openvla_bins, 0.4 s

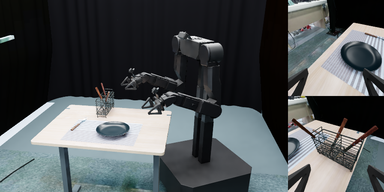R -143 -71 2077, -88 42 -22, -37 -31 88, 99. L 15 82 1673, -87 43 -22, -37 -30 88, 99. Camera 829, 0 -94 -34

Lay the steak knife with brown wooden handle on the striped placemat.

128 128 128 128 128 128 253 116 123 143 133 134 142 223
